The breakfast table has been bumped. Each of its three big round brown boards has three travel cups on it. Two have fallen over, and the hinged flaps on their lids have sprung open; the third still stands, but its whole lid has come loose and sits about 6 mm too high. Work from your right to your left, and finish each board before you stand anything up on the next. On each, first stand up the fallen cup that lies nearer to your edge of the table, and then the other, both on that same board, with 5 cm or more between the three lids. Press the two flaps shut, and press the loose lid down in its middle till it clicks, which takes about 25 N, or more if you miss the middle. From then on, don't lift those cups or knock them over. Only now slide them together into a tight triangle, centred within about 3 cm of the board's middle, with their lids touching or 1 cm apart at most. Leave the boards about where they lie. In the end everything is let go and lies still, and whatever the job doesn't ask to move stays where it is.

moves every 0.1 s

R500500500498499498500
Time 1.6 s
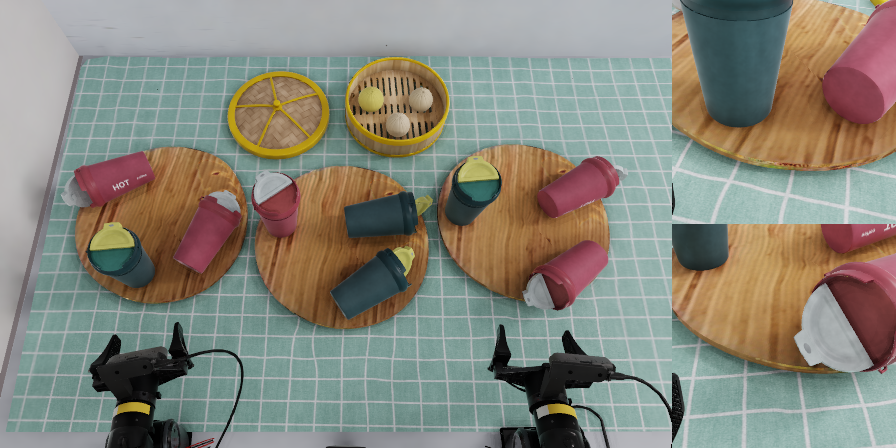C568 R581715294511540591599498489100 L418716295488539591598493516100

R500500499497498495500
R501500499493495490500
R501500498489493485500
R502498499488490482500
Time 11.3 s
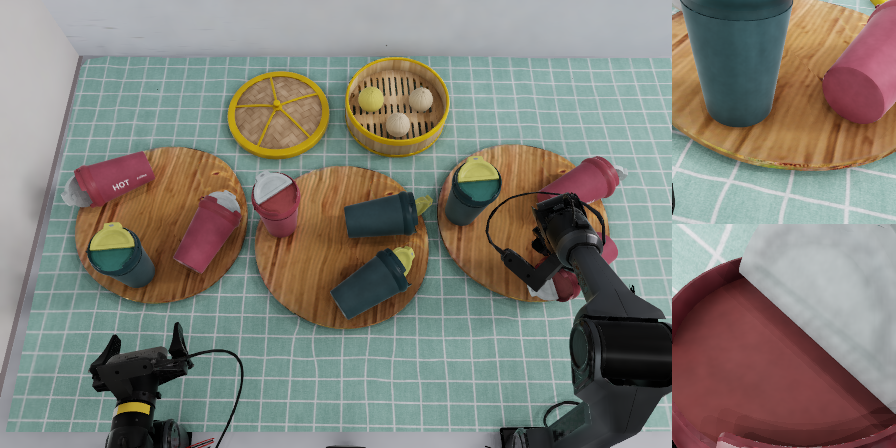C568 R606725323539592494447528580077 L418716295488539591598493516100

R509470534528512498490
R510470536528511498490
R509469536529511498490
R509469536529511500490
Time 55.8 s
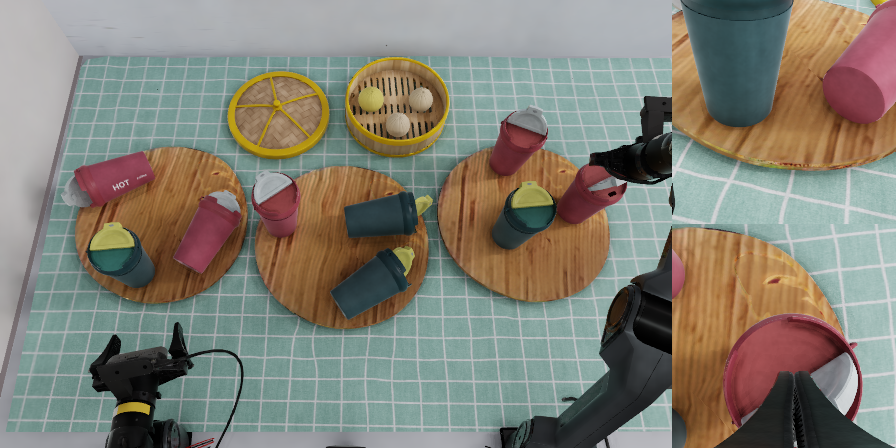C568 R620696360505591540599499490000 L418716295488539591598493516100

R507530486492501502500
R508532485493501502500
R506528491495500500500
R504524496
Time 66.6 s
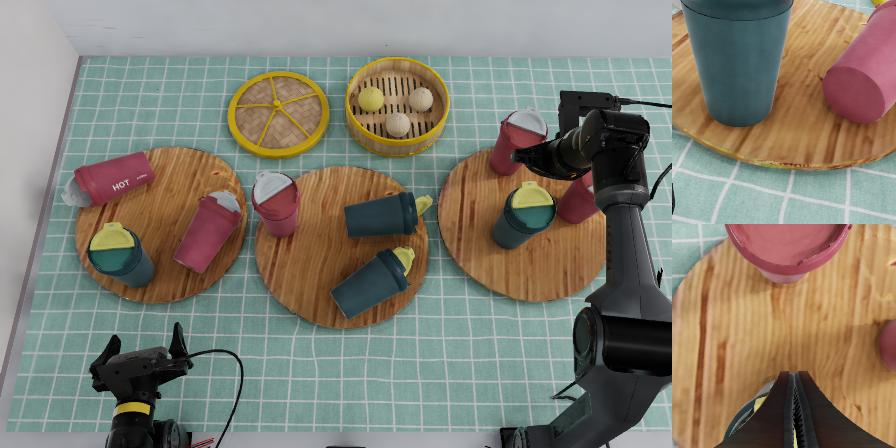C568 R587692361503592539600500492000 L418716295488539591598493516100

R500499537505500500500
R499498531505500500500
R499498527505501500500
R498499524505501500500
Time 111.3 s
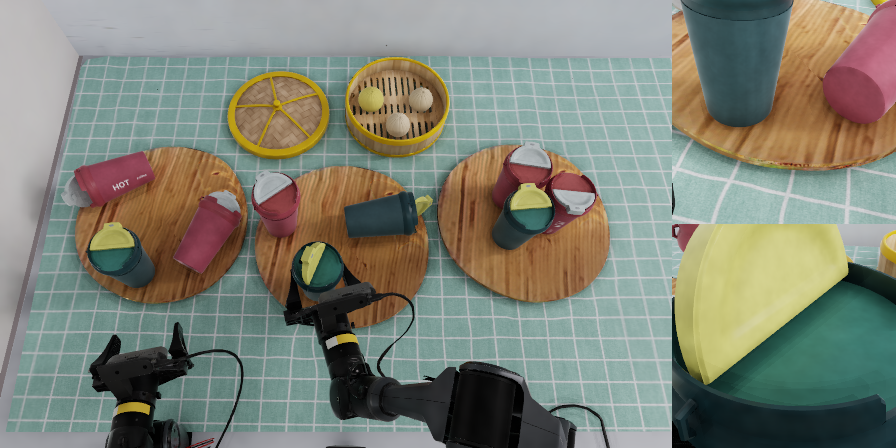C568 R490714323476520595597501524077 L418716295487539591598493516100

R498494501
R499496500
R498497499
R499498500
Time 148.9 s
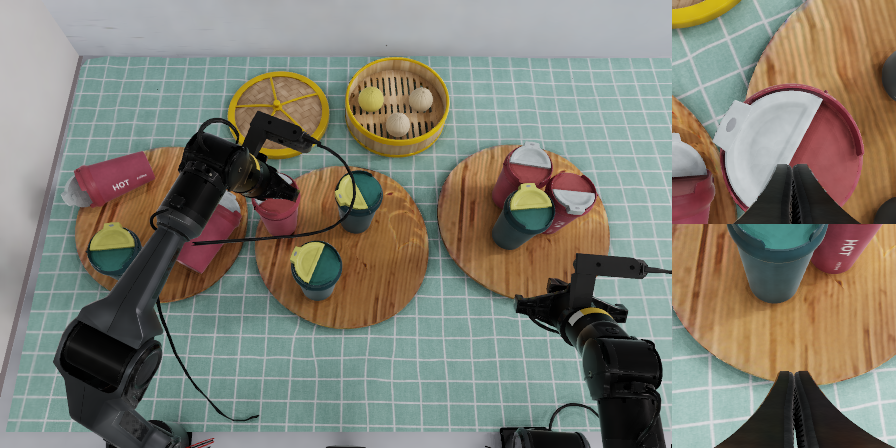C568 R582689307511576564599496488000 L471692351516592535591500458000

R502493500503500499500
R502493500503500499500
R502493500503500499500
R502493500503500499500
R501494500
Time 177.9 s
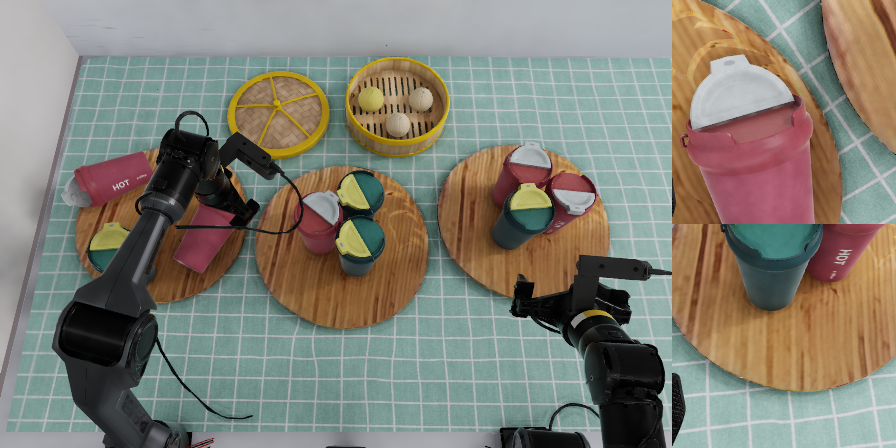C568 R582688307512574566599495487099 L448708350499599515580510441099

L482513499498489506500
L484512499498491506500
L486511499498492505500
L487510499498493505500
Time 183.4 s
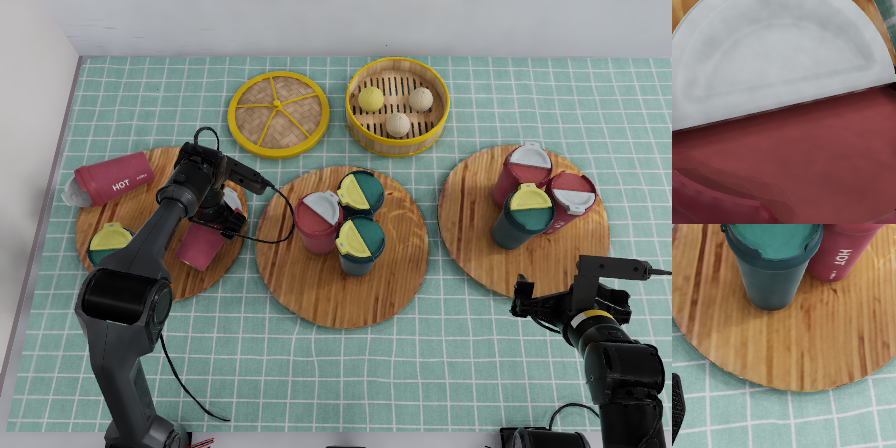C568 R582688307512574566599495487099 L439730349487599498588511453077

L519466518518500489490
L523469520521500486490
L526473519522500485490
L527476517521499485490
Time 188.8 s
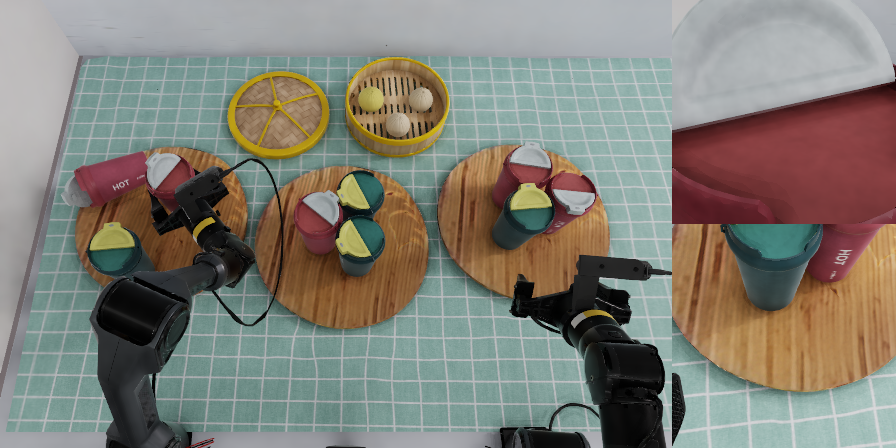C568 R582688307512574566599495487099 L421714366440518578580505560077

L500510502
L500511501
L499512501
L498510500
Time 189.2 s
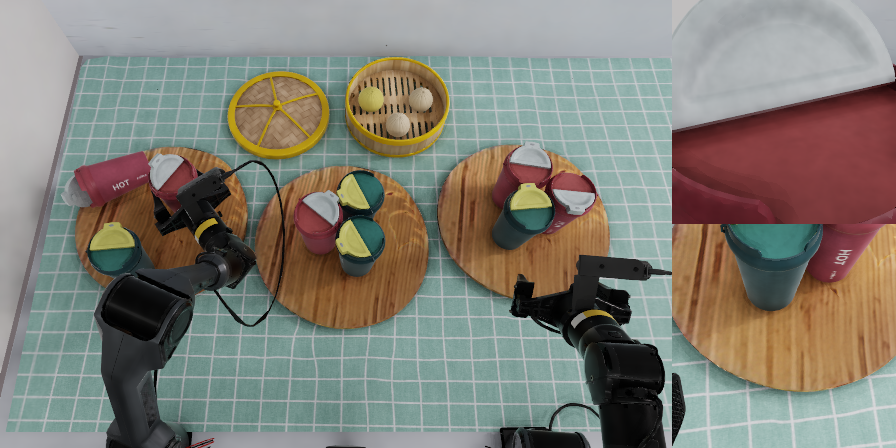C568 R582688307512574566599495487099 L421716366441518579581505559077

L497507500
L497505500
L497504499
L498504499
L498505499
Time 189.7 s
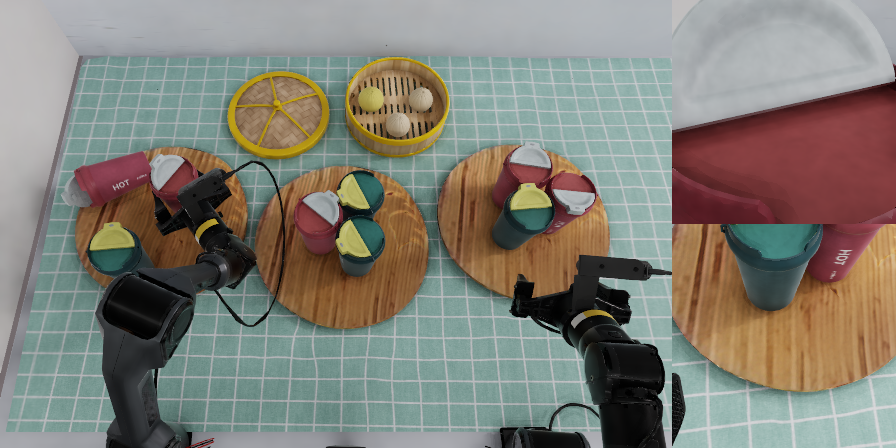C568 R582688307512574566599495487099 L421717367442518579581504559077

L498504499
L498504499
L499504499
L499504500
L499504500
L499503499
L499503499
L499503500
L499503500
L500503499
L500503499
L500503500
L500503500
L500502499
L500502500
L500502500
L500502500
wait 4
L500502500498500500524
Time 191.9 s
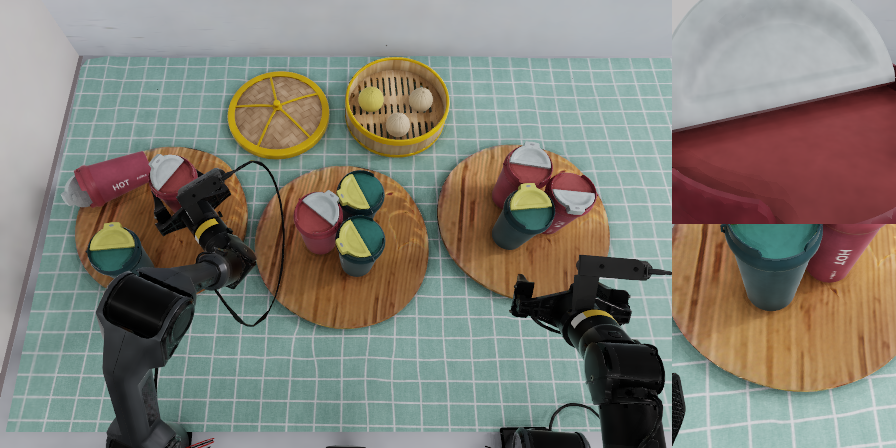C568 R582688307512574566599495487099 L421717367441518579581504559081

L500502500499500500524
L501500499499500500515
L502494500
L501494500
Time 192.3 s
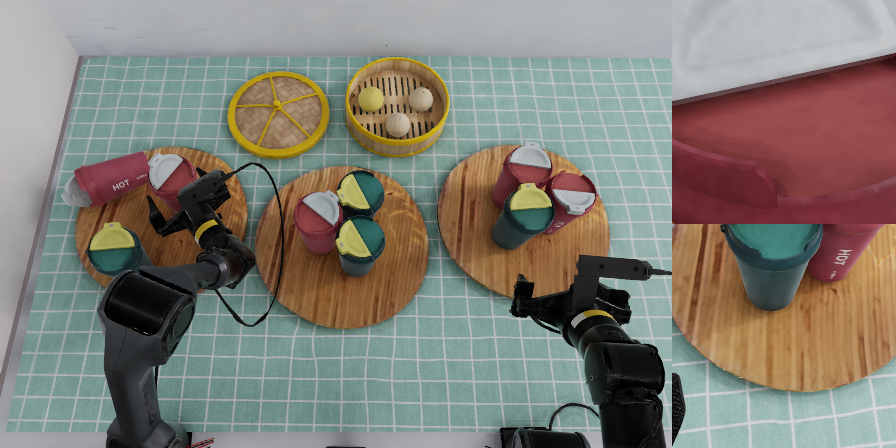C568 R582688307512574566599495487099 L421719366441520578581507559099

L501494500
L501494500
L503492497
L506491494499500500500
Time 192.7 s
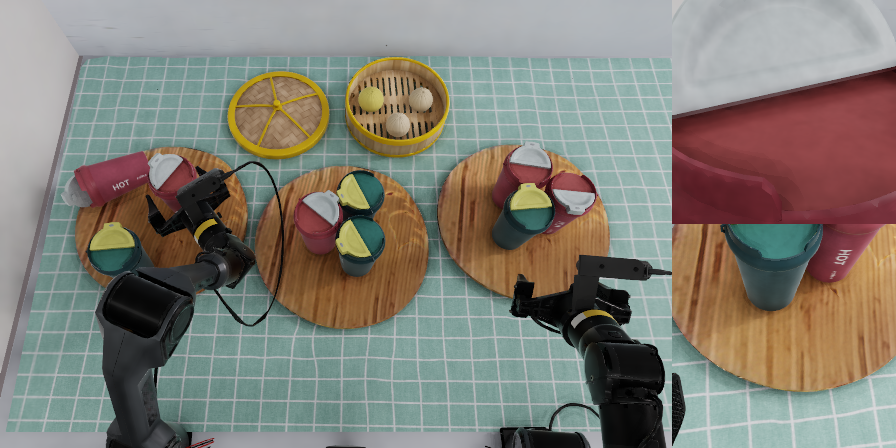C568 R582688307512574566599495487099 L421717366441520578580505559099

L512486486496500500500
L517483479492500500500
L525476472489502500500
L532471469488504501500
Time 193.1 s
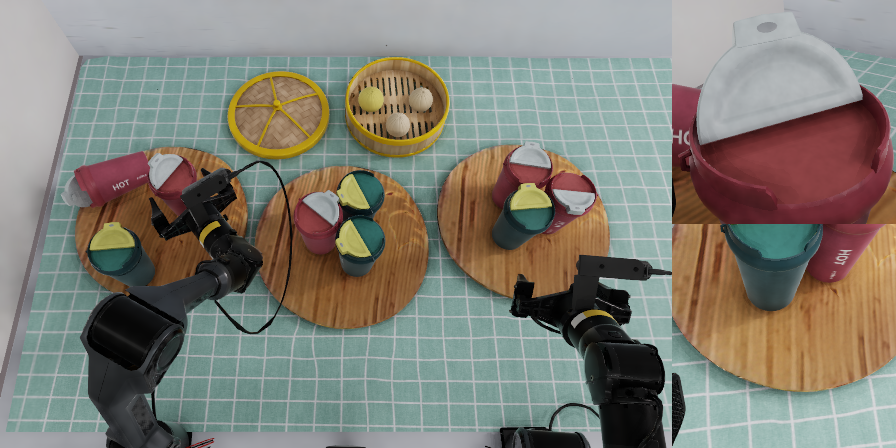C568 R582688307512574566599495487099 L427709360441525577581509559099

L534465479494507495500
L534461491501509489500
L528462504508509483500
L525464510511509481500
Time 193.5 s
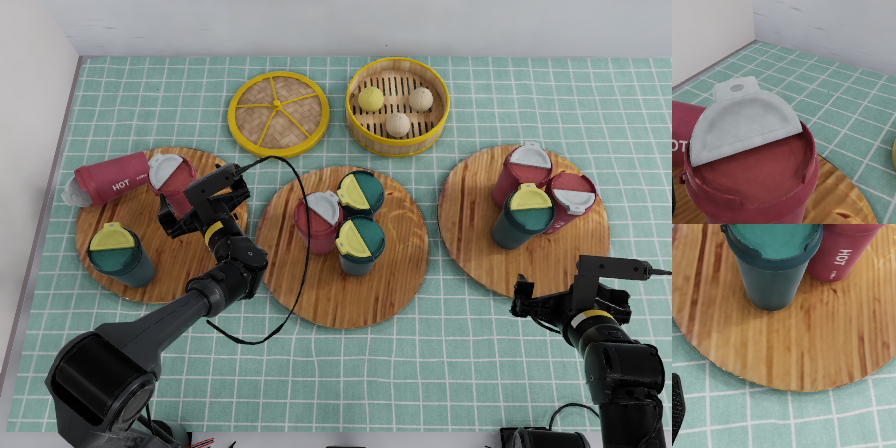C568 R582688307512574566599495487099 L436696356451530582585498552099

L521467513513508481500
L518467515514507480500
L515466517514507480500
L514464518515507480500
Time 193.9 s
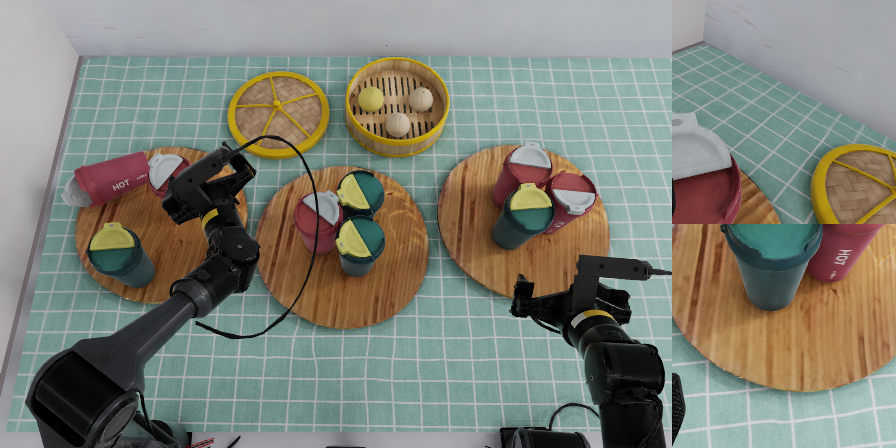C568 R582688307512574566599495487099 L442686361463528589585471544099

L512463517515507480500
L511462517515507480500
L510461516515508480500
L509460516515508480500
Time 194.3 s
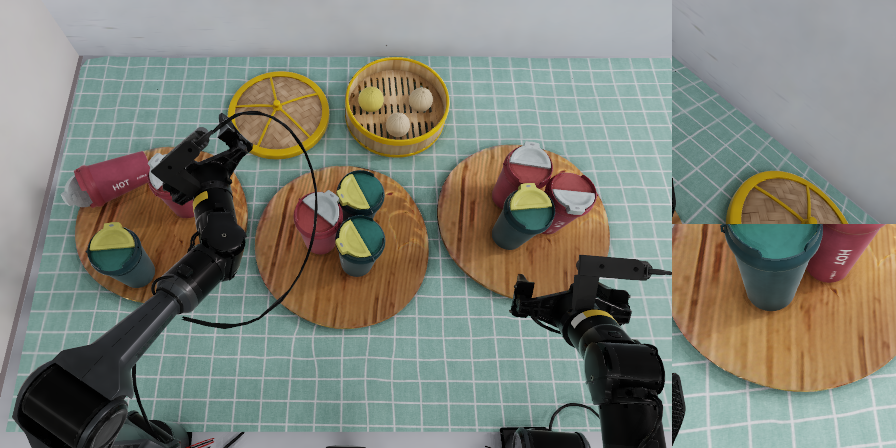C568 R582688307512574566599495487099 L445674366475521594577446533099

L509460515514509480500
L508460515514509481500
L507459514513510481500
L507459513512511481500
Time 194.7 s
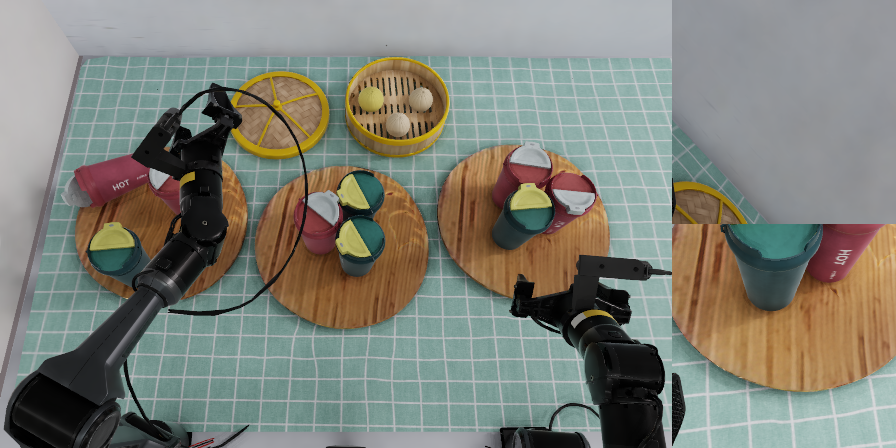C568 R582688307512574566599495487099 L447662371486512598564425518099

L506459512511512480500
L505460511510512480500
L503463510508513480500
L501465510506514480500
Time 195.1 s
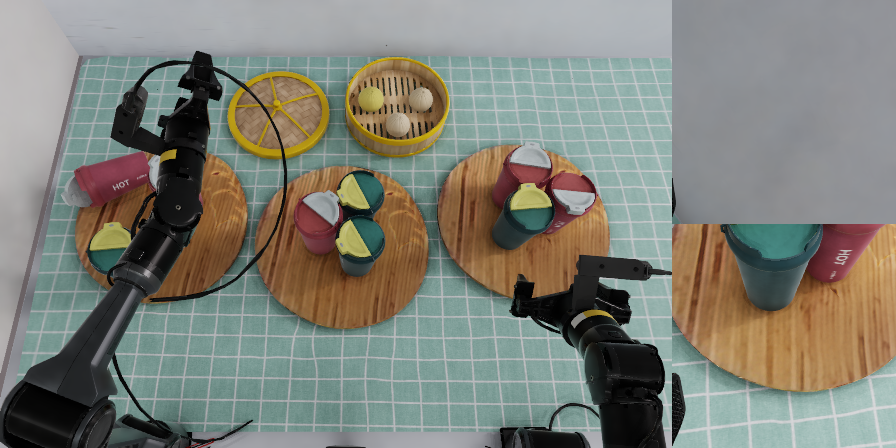C568 R582688307512574566599495487099 L447650375500503600544410503099

L498472510501514480500
L495479510497514480500
L489493510491511483500
L484506512486509484500
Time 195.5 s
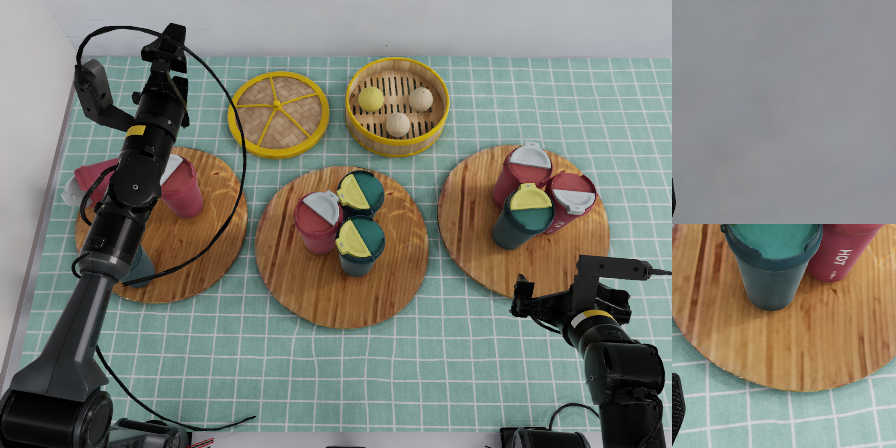C568 R582688307512574566599495487099 L444642377512503599524403501099

L478522512480505486500
L474533511477501487500
L470538509476498491500
L468539507477495492500
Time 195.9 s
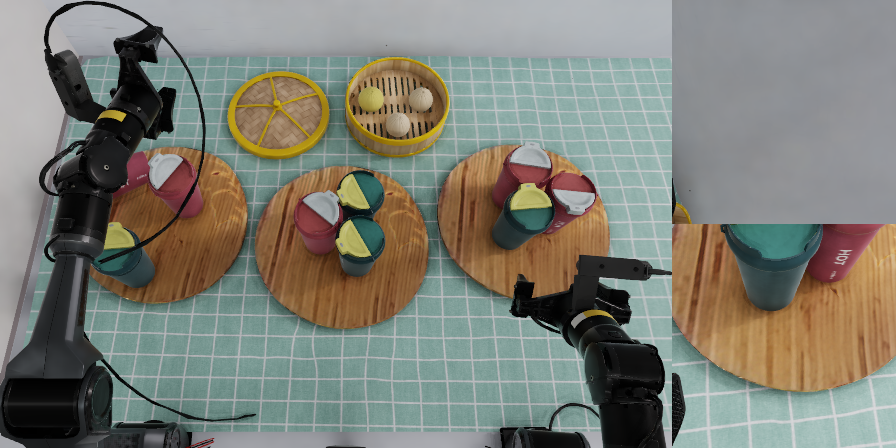C568 R582688307512574566599495487099 L436649381517523596509403522099

L476530505483496495500
L475530503484494496500
L473532502483493496500
L475528502485494496500
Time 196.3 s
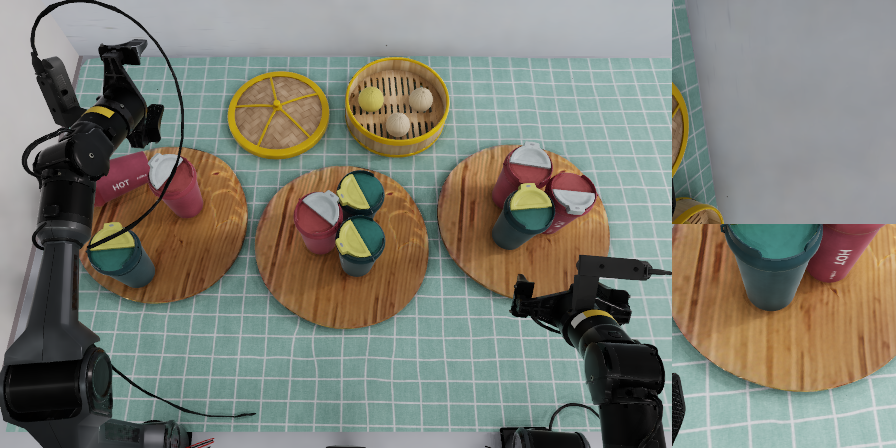C568 R582688307512574566599495487099 L426659382512542590500409542099

L473530500485493497500
L471532499484492497500
L474529499486492497500
L472531498485491498500
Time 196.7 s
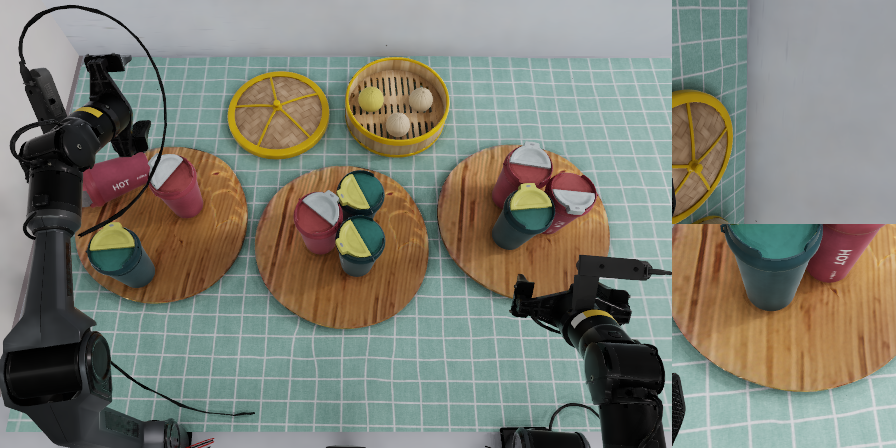C568 R582688307512574566599495487099 L418668381507555583493417556099

L470533497484490498500
L473530497486491498500
L472532495485490498500
L471533494484490498500
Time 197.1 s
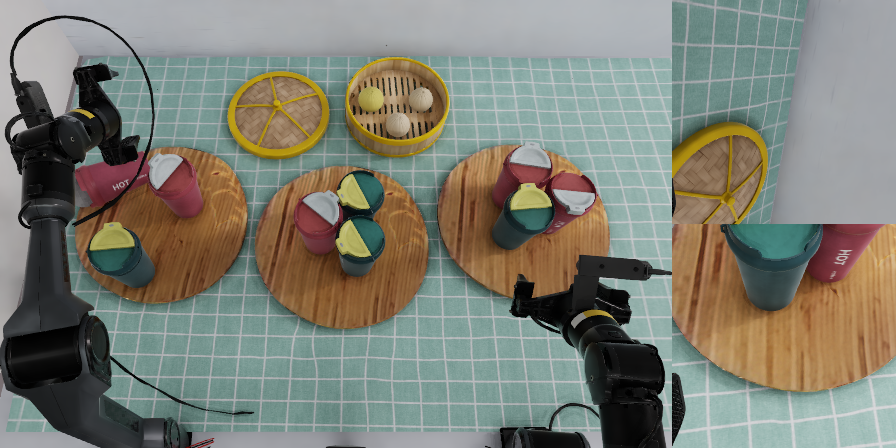C568 R582688307512574566599495487099 L410677380500568574484427567099

L474530494486491499500
L473532492485490499500
L472534491484489499500
L474530492486490499500
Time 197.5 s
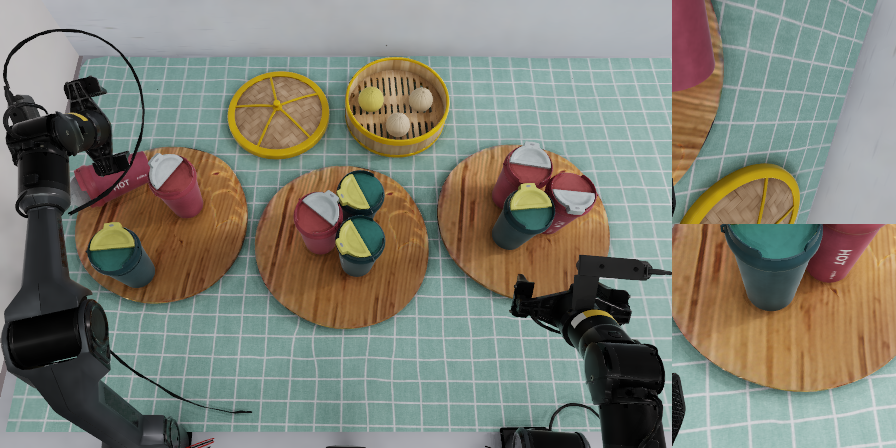C568 R582688307512574566599495487099 L402686378494578562475439575099

L474533490485490500500
L474536489484489500500
L477532490485490500500
L478533489485490500500
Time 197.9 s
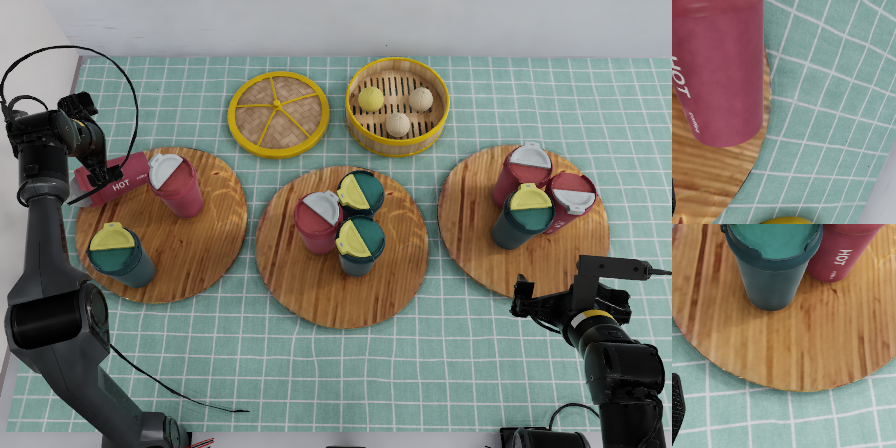C568 R582688307512574566599495487099 L395696375489587548467451581099

L479531489486492500500
L481530489487493501500
L484525491489494501500
L488521492490494501500
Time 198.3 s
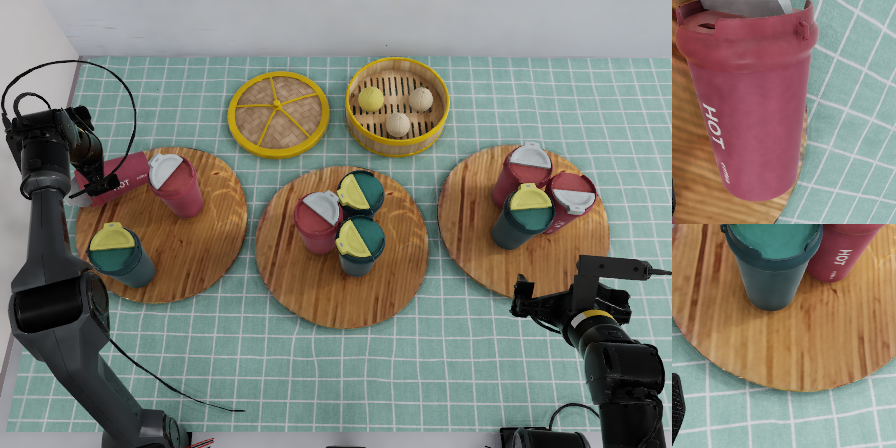C568 R582688307512574566599495487099 L390705372485592536461461584099

L490518493492495501500
L491516494493496501500
L492514494493497501500
L492513495494497501500
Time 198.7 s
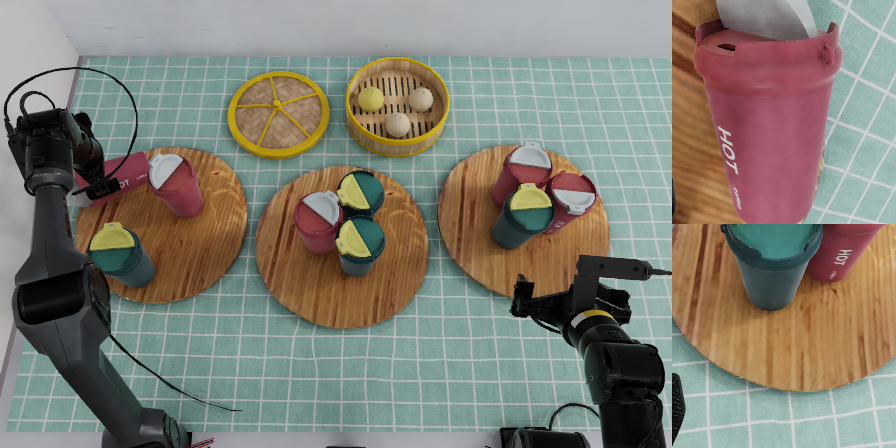C568 R582688307512574566599495487099 L388709371484594530459466585099

L493512495494497500500
L493512495494497500500
L493511494494498501500
L494509495496498501500
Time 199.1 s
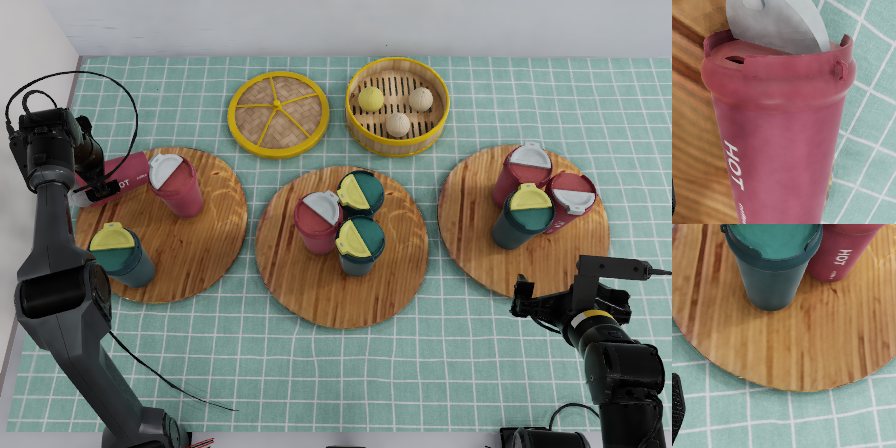C568 R582688307512574566599495487099 L387711371484595526457469585099

L494506496497498501500
L495505497497499501500
L496505496
L496504497
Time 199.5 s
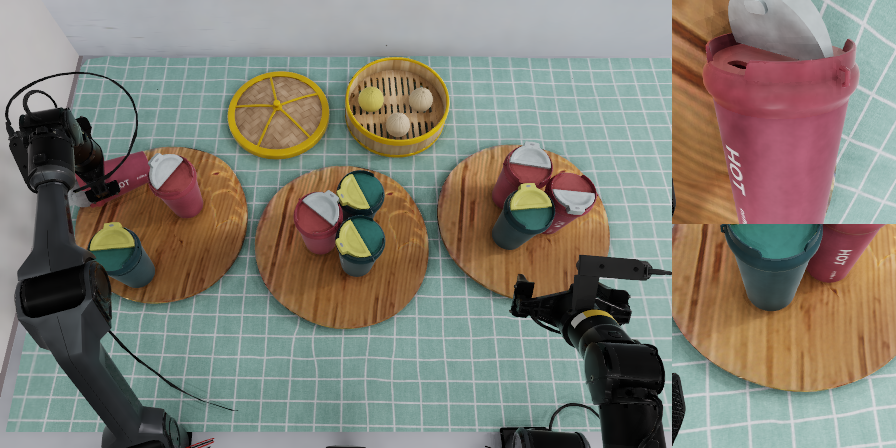C568 R582688307512574566599495487099 L387711370483595525457470585099

L496504497
L497504497
L498502498
hold
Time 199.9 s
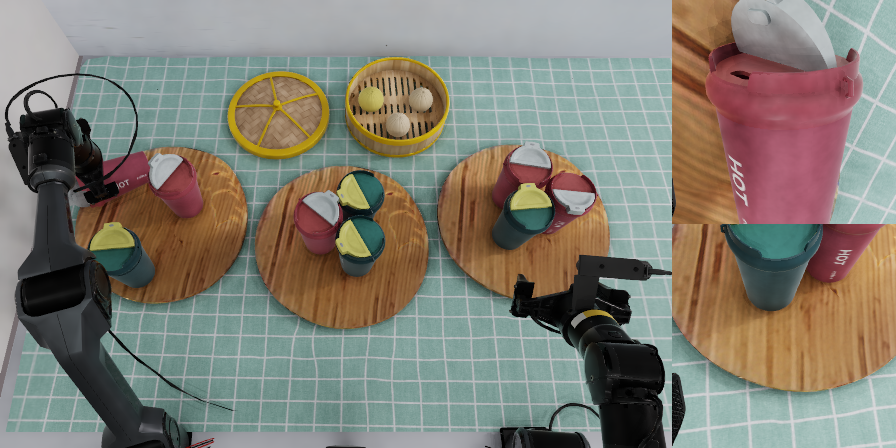C568 R582688307512574566599495487099 L386712370482596524457471586099

hold
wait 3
L499504501
L499508502499500499500
L497519504498500499500
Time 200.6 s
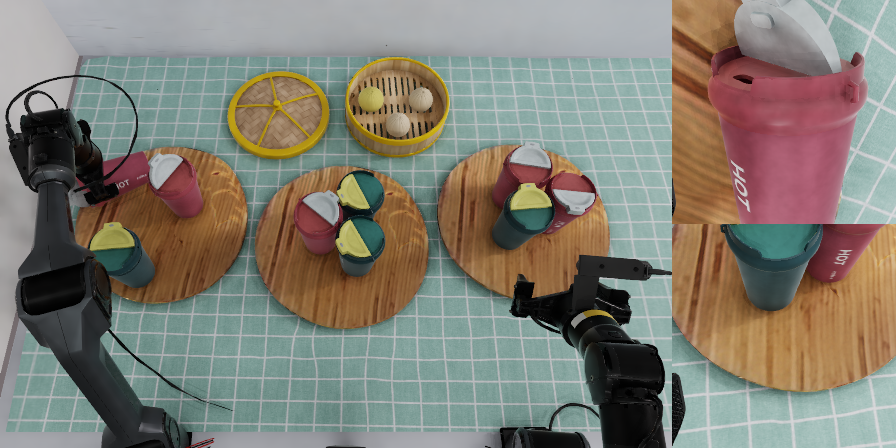C568 R582688307512574566599495487099 L386714370483596522457472586099

L496527505496500498500
L498521505497500498500
L498519506
L499517506
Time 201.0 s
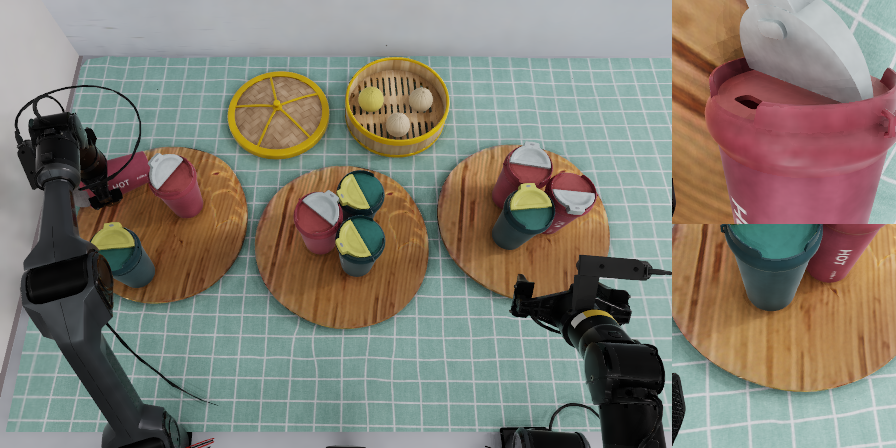C568 R582688307512574566599495487099 L385721370484597518456477587099

L498516507
L498516506
L499515505
L500513504
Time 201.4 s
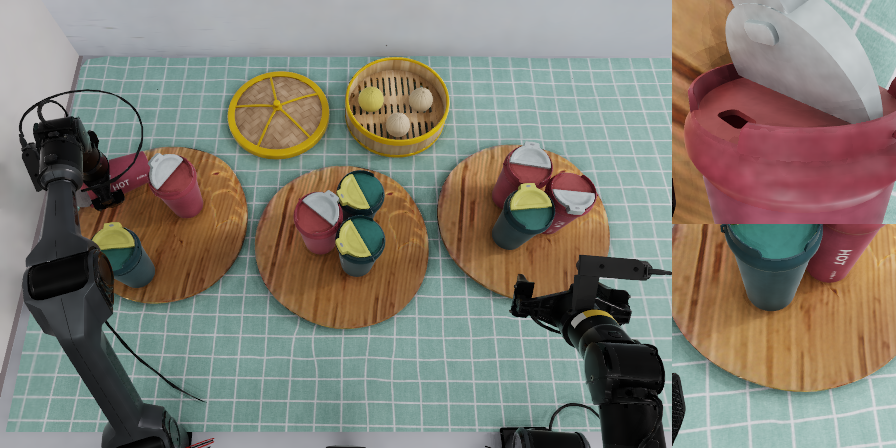C568 R582688307512574566599495487099 L384726372484597518456476587099

L500512504
L500512503
L500512503
L500511503
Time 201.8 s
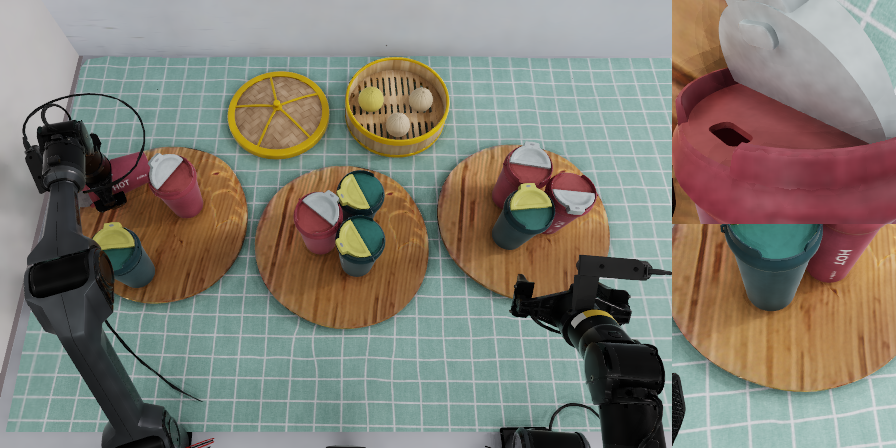C568 R582688307512574566599495487099 L383729372484597518456476587099

L501507503
L501505502
L501503502
L501502502
L501502501
L502502502
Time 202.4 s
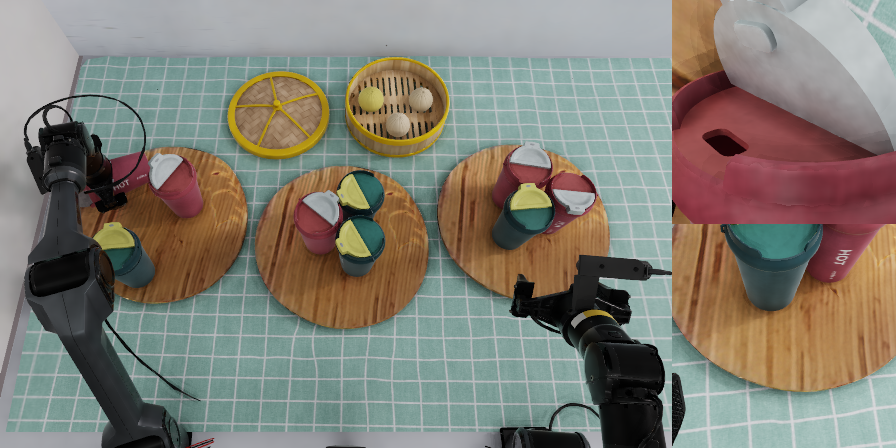C568 R582688307512574566599495487099 L383730373484597518456476587099

L502502501
L502501501
hold
hold
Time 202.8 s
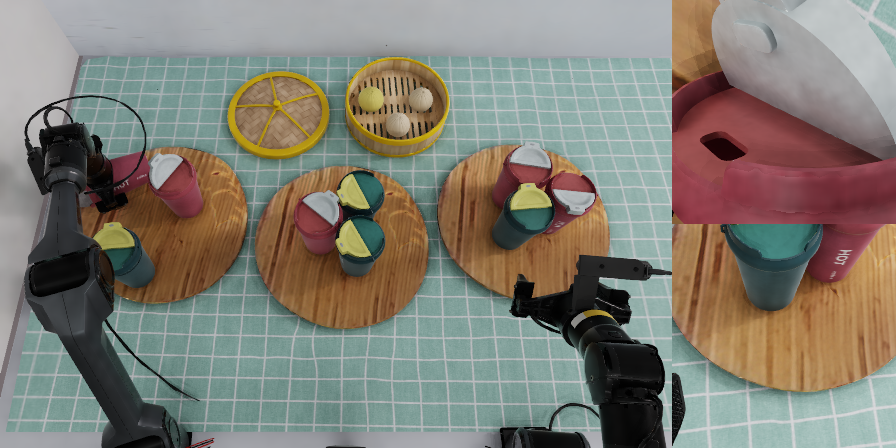C568 R582688307512574566599495487099 L383731373484597519456476586099

hold
L501500500499500500467
L500500500499500500467
L500499500500500500481
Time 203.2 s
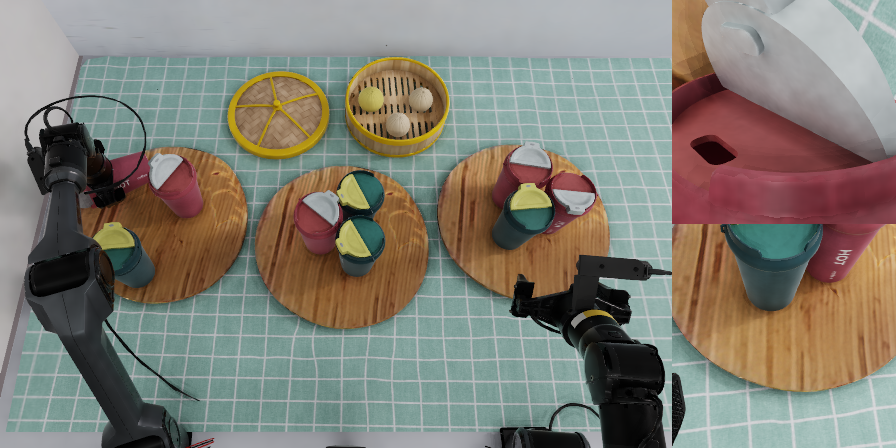C568 R582688307512574566599495487099 L383731373484597519456476586078

L500500500499500500490
L500500500499500500490
L500500500500500500490
L500496499
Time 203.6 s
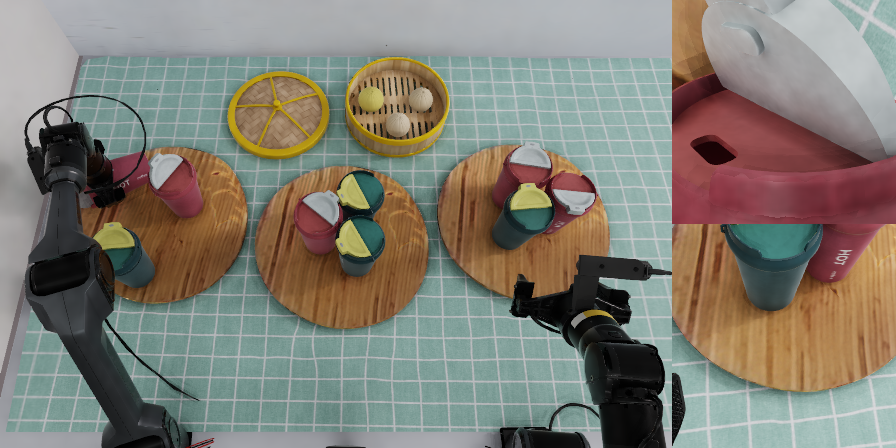C568 R582688307512574566599495487099 L383731373484597518456476587078

L500492499
L500480499501503502490
L501468499502505505490
L499461500506510510490
L497457502509514514490
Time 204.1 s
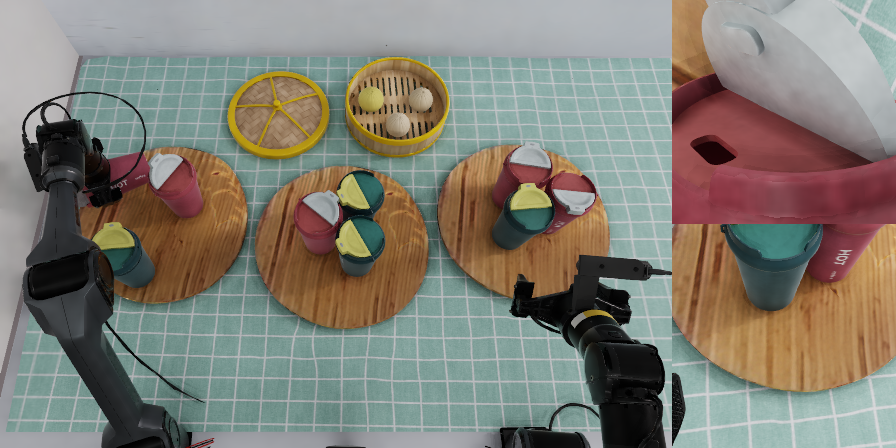C568 R582688307512574566599495487099 L383725371481596519461475589078

L494462503511518517490
L491468504511519519490
L490472505511519519490
L490472506512520519490
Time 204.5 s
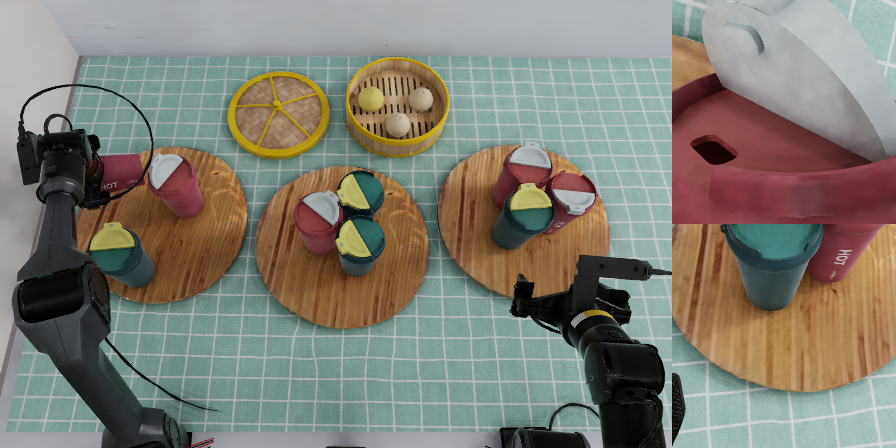C568 R582688307512574566599495487099 L381719370471590532484463591078

L490472506512520519490
L490472507512520519490
L489472506511520519490
L490472506511520519490
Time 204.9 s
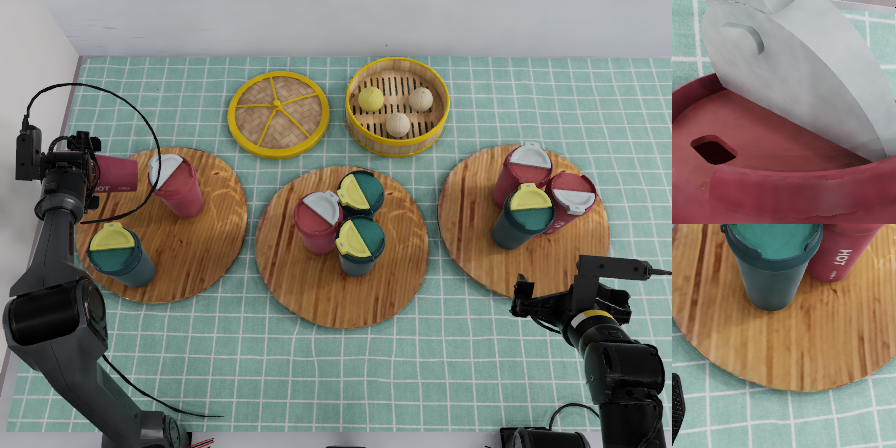C568 R582688307512574566599495487099 L379715371466582546511455588078

L490471505511520519490
L490471505511520520490
L491471506511520520490
L492471506511519520490
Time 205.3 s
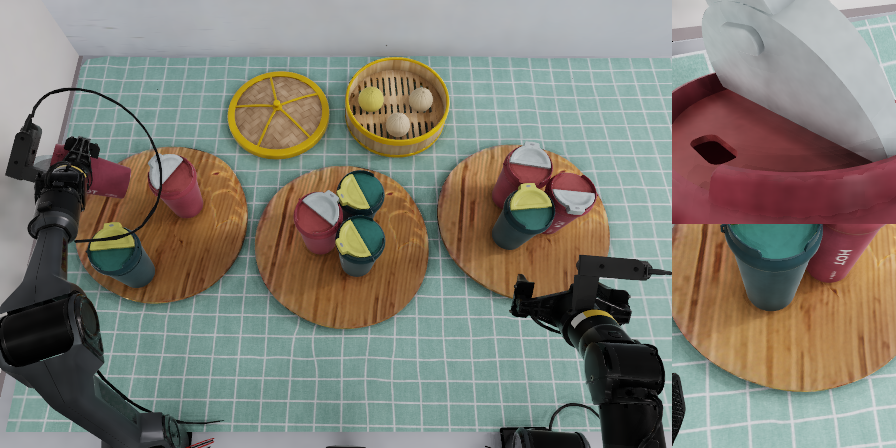C568 R582688307512574566599495487099 L376712371463572559537453580078

L494471506511519520490
L496472505511519521490
L497472505511520521490
L498472505511520521490
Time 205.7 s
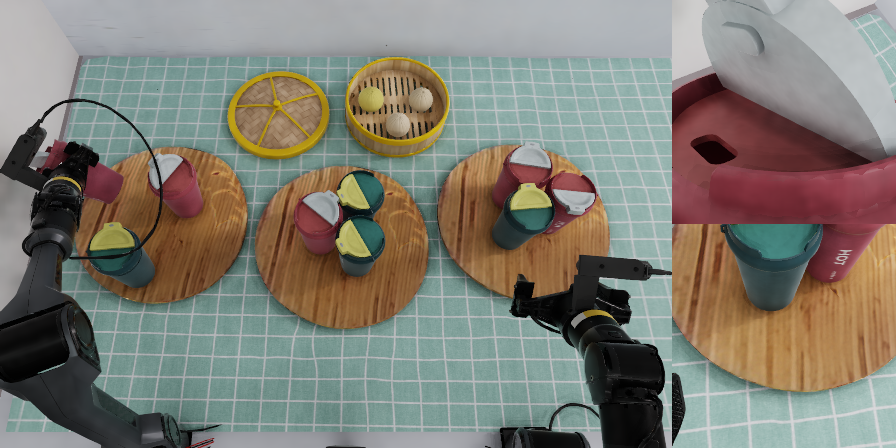C568 R582688307512574566599495487099 L374709371464562570557456569078

L499472505511519521490
L501472505511519521490
L502472505511519522490
L503473505512518521490
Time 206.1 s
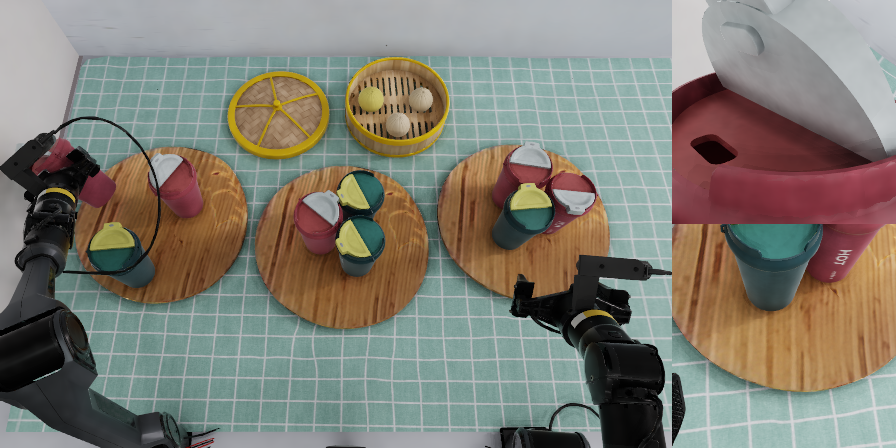C568 R582688307512574566599495487099 L373707371469549582580467550078

L503474505512517520490
L504474505512518521490
L507478506512518522490
L508482507512519521490
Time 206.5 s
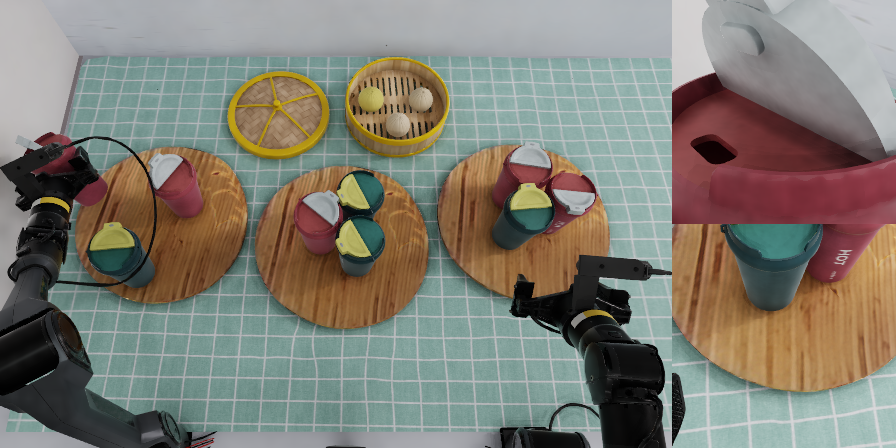C568 R582688307512574566599495487099 L373703372476535590593481532078

L511489509512519520490
L512493509512519518490
L517499511513520516490
L520502512512519514490
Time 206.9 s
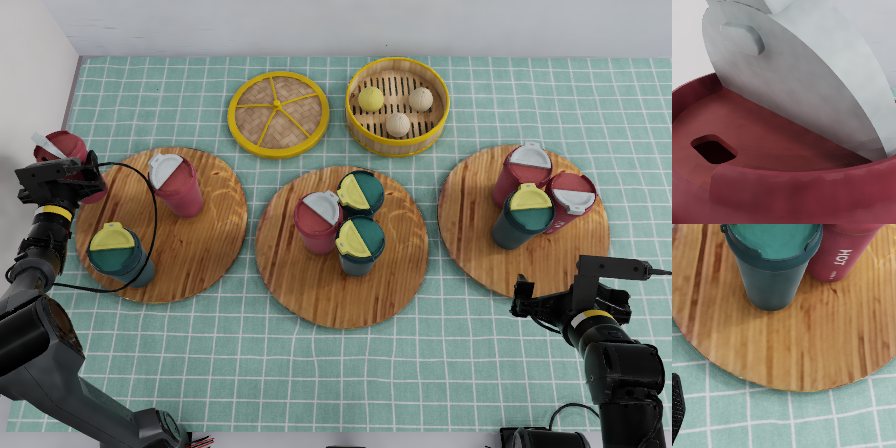C568 R582688307512574566599495487099 L376707375490524596599496511078

L518500510511516510490
L517498508509513507490
L514495507508510504490
L512493507508508503490
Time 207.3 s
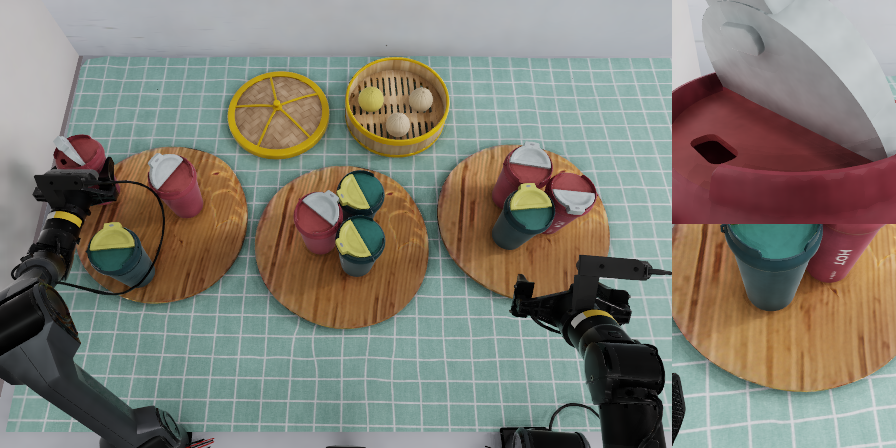C568 R582688307512574566599495487099 L381712376501521598600501498078

L510491507507507502490
L509489507507506502490
L509488506507506502490
L509488506507506502490
